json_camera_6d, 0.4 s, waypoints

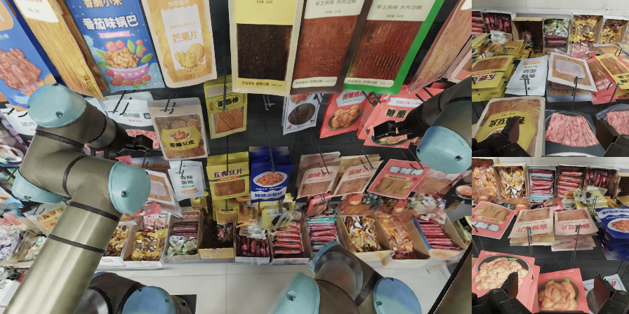R 440 -58 683, 3 20 98, -100 4 2, 88. L -300 -20 703, 0 21 98, -100 3 0, 88. Camera 1718, -3 -66 -75
{"right": {"position": [0.440, -0.058, 0.683], "rotation": [0.035, 0.979, -0.200, -0.999, 0.039, 0.018], "gripper": 0.088}, "left": {"position": [-0.300, -0.020, 0.703], "rotation": [0.031, 0.977, -0.211, -1.000, 0.031, -0.004], "gripper": 0.088}}

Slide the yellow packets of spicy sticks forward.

{"right": {"position": [0.375, -0.057, 0.692], "rotation": [0.029, 0.995, -0.095, -0.999, 0.031, 0.020], "gripper": 0.059}, "left": {"position": [-0.300, -0.020, 0.703], "rotation": [0.031, 0.977, -0.211, -1.000, 0.031, -0.004], "gripper": 0.088}}
